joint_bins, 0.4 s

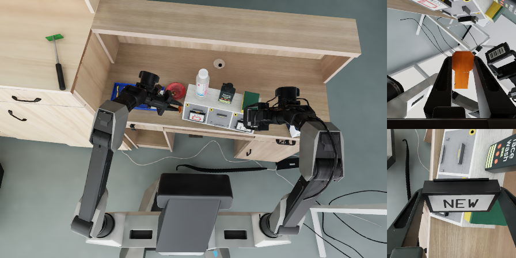R joints 0 111 -75 26 35 -91, 388 -241 211, 28 59 -76, 94 -1 34, 76. L joints -19 145 -118 32 -47 -57, 452 40 165, 1 -81 -58, 47 -51 72, 21. Camera 54 -10 1018, 33 -1 -94, 0 -100 1

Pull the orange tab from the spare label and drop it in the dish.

114 140 104 157 104 109 85 127 128 128 122 146 145 0
